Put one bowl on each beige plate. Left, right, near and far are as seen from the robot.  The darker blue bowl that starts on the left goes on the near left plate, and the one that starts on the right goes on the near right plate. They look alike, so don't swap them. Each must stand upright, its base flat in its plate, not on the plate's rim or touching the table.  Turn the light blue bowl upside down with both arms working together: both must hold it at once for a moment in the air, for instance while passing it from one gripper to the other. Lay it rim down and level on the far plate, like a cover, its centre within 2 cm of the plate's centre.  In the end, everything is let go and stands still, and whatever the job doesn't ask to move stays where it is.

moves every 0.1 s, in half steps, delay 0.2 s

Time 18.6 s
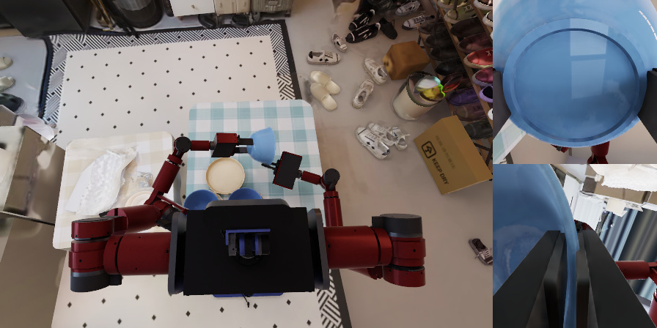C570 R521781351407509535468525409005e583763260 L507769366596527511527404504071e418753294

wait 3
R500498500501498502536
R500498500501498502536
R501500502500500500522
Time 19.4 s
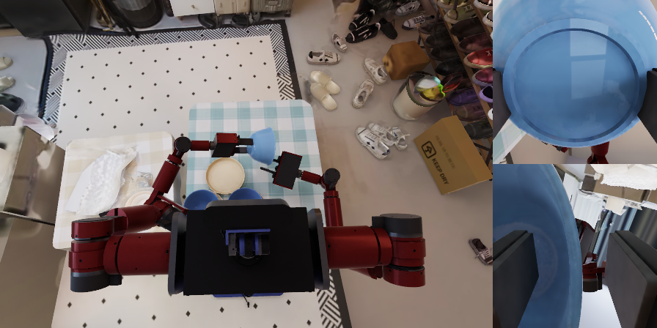C570 R521781351407509535469525408039e583763261 L507769366596527511527404504071e418753294

hold
hold
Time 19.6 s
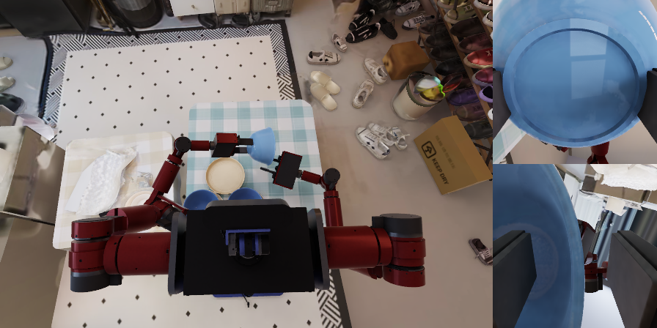C570 R521781351407509535469525408040e584763261 L507769366596527511527404504071e418753294

R521498494
R542496486
R567496479500502500510
R586494478499502498510
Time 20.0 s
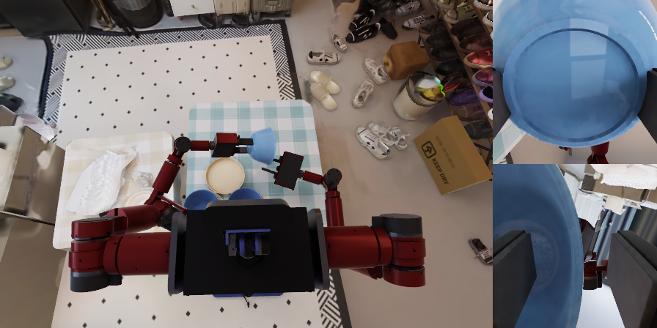C570 R525780350406508534469525408040e586763259 L507769366596527511527404504071e418753294

R593492487499500498521 L491508494500502513490
R593492497500500500518 L480514490501506524490
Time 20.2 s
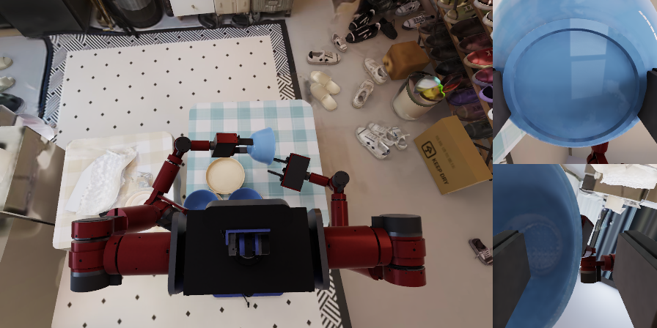C570 R534779347407509535468525408050e590764257 L507769366596527511527404504071e418753294

R578492504500502500515 L466522485502508539490
R561494504500502497510 L460526483502508549490
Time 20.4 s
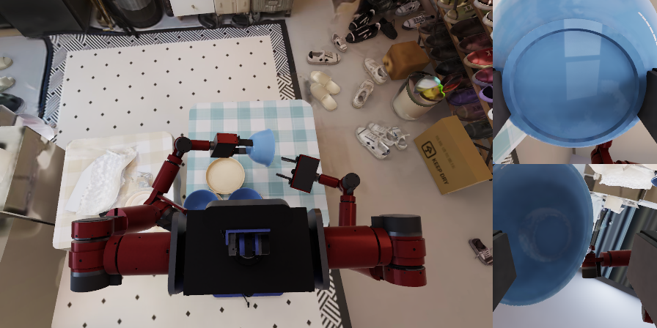C570 R544778346406508534469525408068e594765257 L505771364593536508536407503071e416752295

R532496503 L458526484503508550490
R510500503 L457526483504510552490
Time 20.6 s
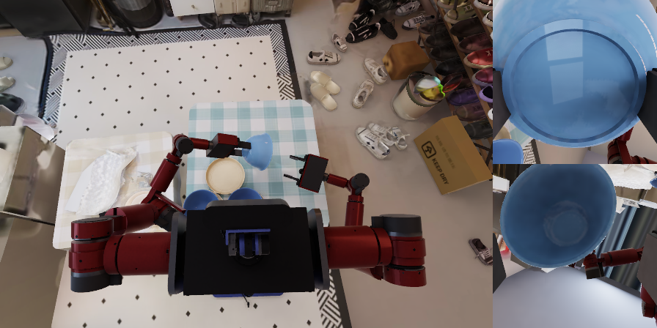C570 R549778347407509535468525408076e597766258 L502773363587549506549413502071e415752297

L457526483503510550490
L456526485501508552490
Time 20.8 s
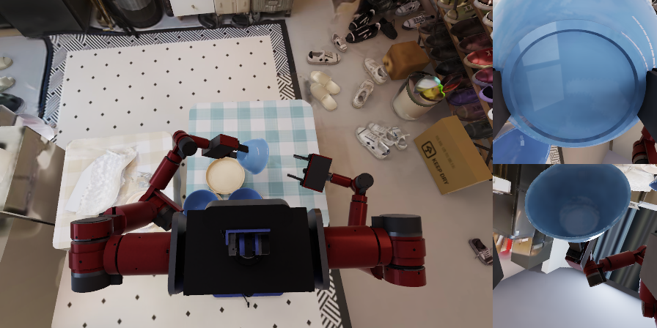C570 R551777347407509535468525409078e599766258 L496777360572569503569428499071e414749301

L456526485503508553490
L458524484503510553490
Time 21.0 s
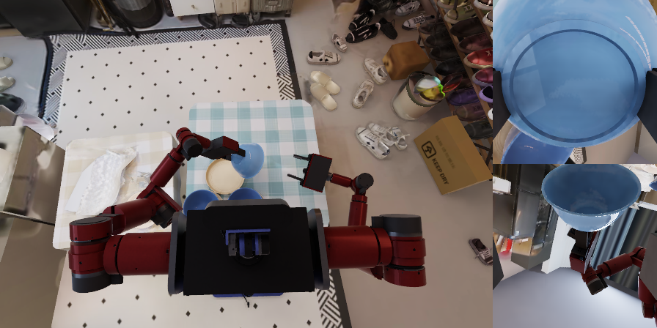C570 R551777347407509535468525409078e599766258 L492780358562579502579438497071e414747304

L458524481501510552490
L458522481501510552490e540472517
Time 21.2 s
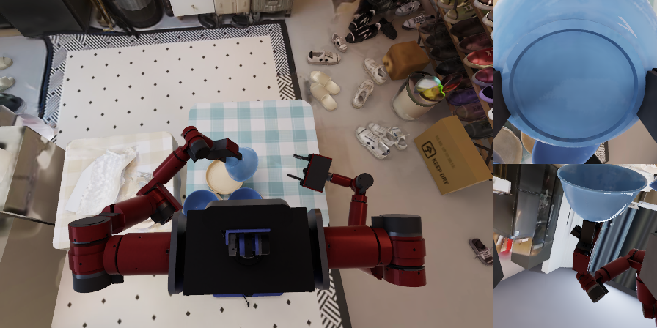C570 R551777347407509535468525409078e599766258 L487783356544590500590456494071e416743307

L461536485502508549490e544480505
L469548486503508543490
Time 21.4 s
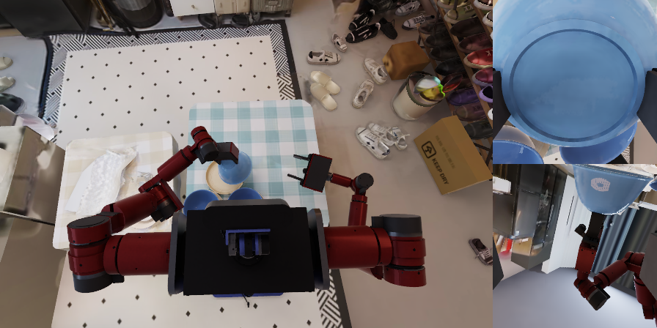C570 R551777347407509535468525409078e599766258 L482786354525597499596475490071e419740310

L480558490501506524490
L495564496499502508490
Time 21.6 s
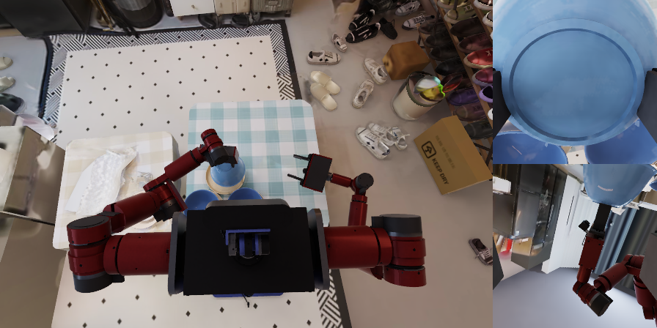C570 R551777347407509535468525409078e599766258 L477792352504600500599496486071e424738310

L496564498e516520475
L498558497e517522472
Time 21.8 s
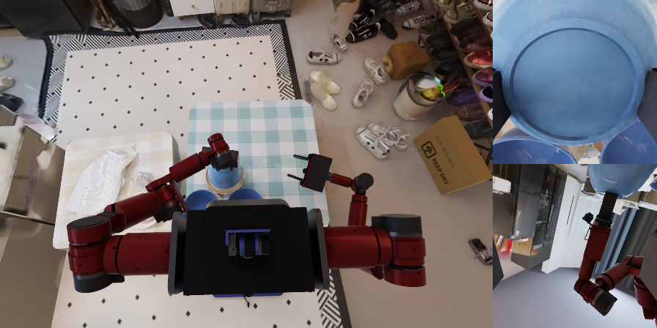C570 R551777347407509535468525409078e599766258 L476797352501600500599499485071e425738310

L502542493
L499528498
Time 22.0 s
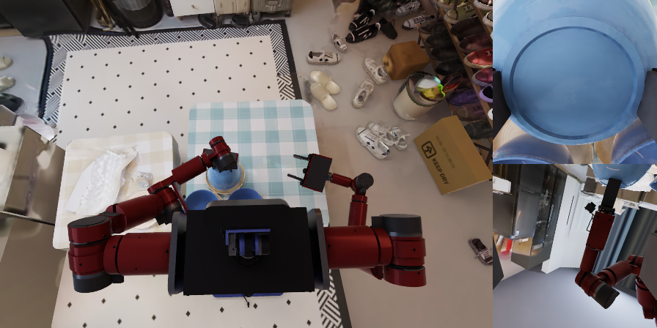C570 R551777347407509535468525409078e599766258 L476803352500600500599500485071e426740308

L500522500
L499520498
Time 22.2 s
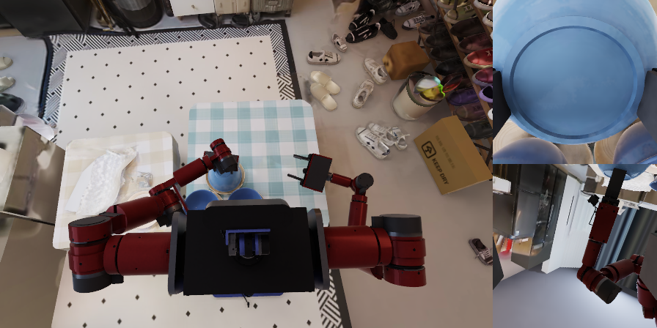C570 R551777347407509535468525409078e599766258 L476807352500600499599500485071e427741306

L499512498e507508490
Le506506491
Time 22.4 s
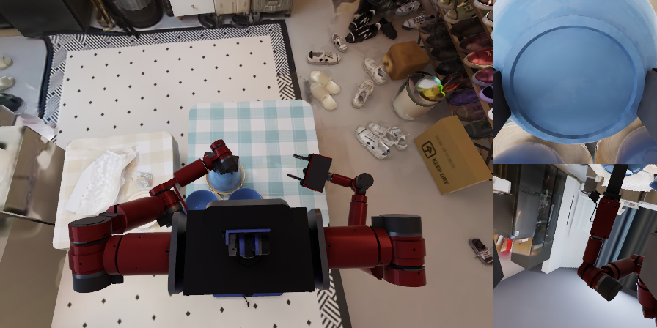C570 R551777347407509535468525409078e599766258 L476810352500600499599500485071e427742306

hold
hold
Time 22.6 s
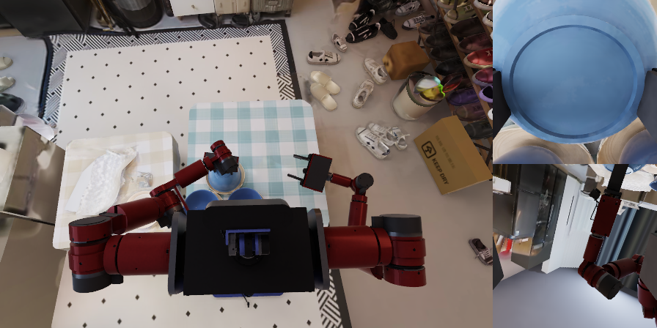C570 R551777347407509535468525409078e599766258 L476810352500600499599500485071e428742305

hold
L500500500500500500514
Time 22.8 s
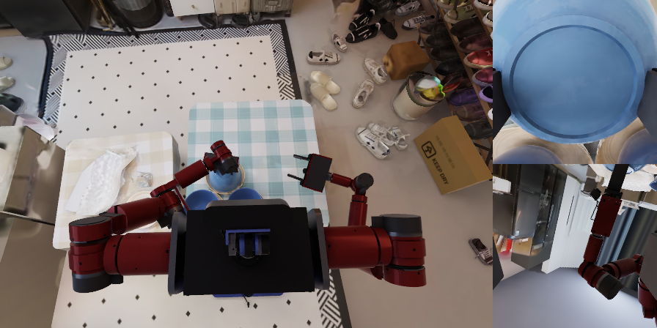C570 R551777347407509535468525409078e599766258 L476810352500600499599500485071e428742305

L500500500500500500507
L500500500500500500505
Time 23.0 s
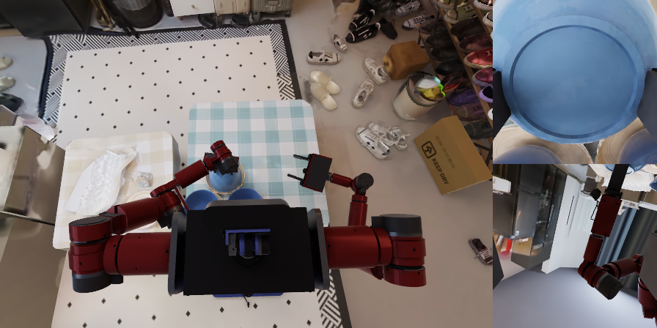C570 R551777347407509535468525409078e599766258 L476810352500600499599500485073e428742305

hold
hold
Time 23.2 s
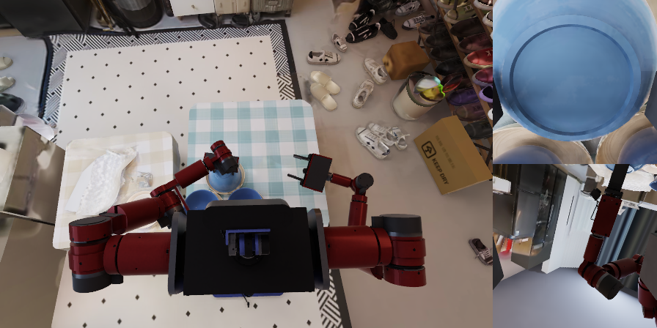C570 R551777347407509535468525409078e599766258 L476811352500600499599500485080e428742305

hold
hold
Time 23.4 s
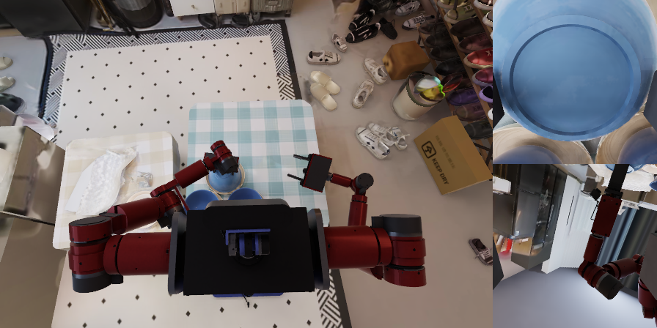C570 R551777347407509535468525409078e599766258 L476811352500600499599500485079e428742305

L500472500
L500444500
L501418504
L502400503
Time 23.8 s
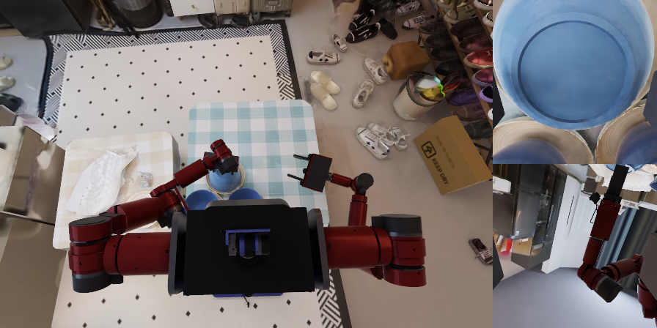C570 R551777347407509535468525409078e599766258 L476805351499600499599500485079e428741306

L502412503
L502430503
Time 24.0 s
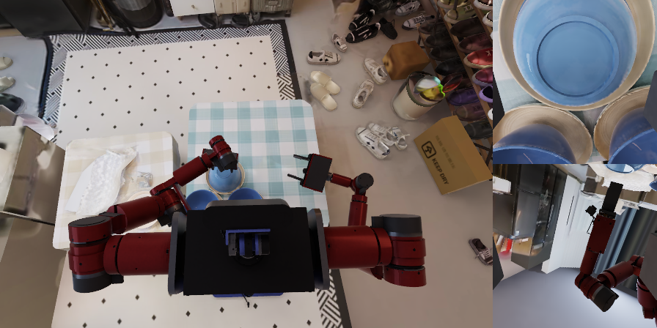C570 R551777347407509535468525409078e599766258 L475794351499600499599501485079e429739307

L502462503
L504490502
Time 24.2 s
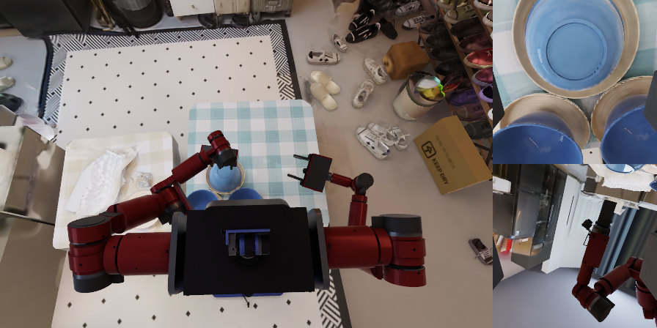C570 R551777347407509535468525409078e599766258 L475789351499600499599500485079e429738308

hold
hold
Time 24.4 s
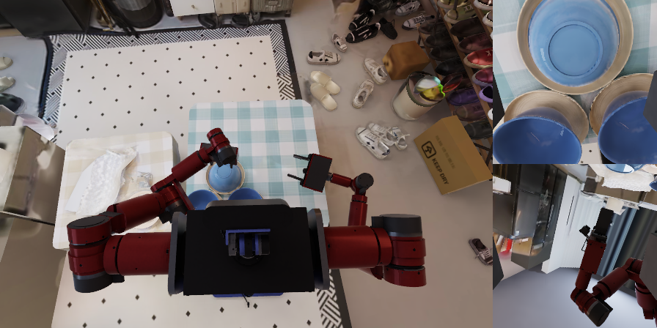C570 R551777347407509535468525409078e599766258 L476786352500600499599500485079e430737309

hold
hold
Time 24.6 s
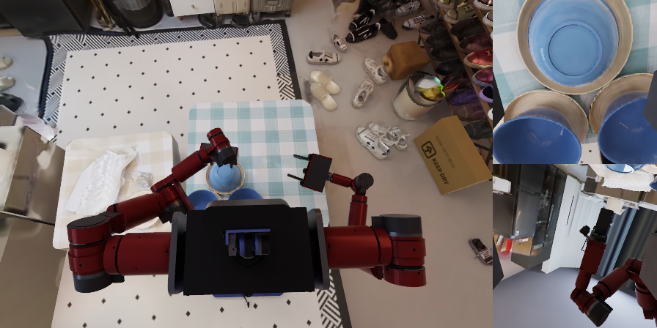C570 R551777347407509535468525409078e599766258 L476786352500600499599500485079e430737309

hold
hold
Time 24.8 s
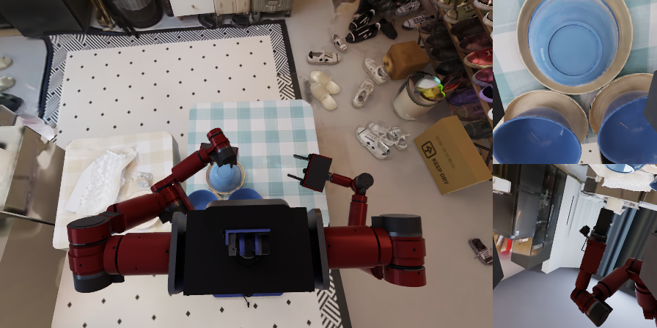C570 R551777347407509535468525409078e599766258 L476786352500600499599500485079e430737309

hold
hold
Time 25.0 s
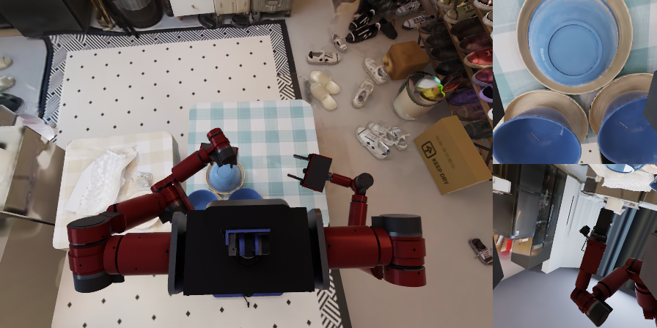C570 R551777347407509535468525409078e599766258 L476786352500600499599500485079e430737309

hold
hold
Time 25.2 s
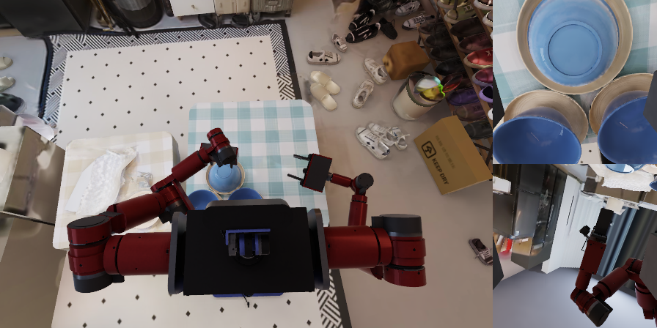C570 R551777347407509535468525409078e599766258 L476786352500600499599500485079e430737309

hold
hold
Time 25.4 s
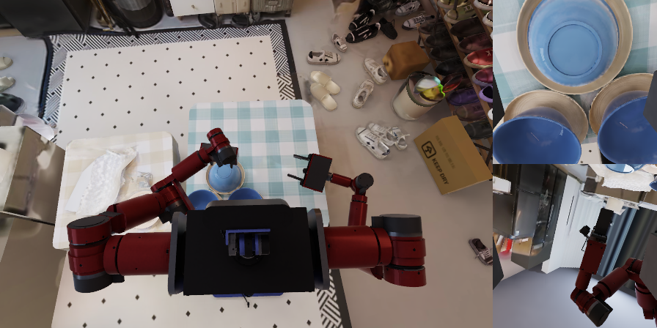C570 R551777347407509535468525409078e599766258 L476786352500600499599500485079e430737309

hold
hold
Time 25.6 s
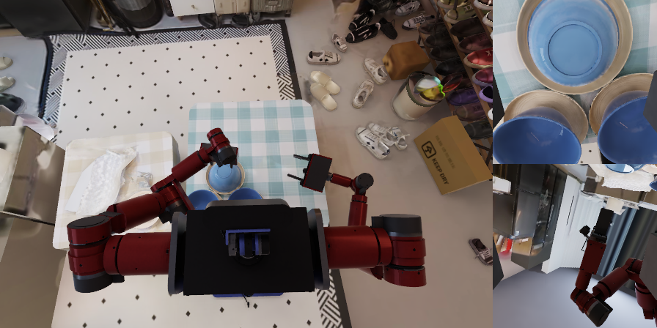C570 R551777347407509535468525409078e599766258 L476786352500600499599500485079e430737309

done
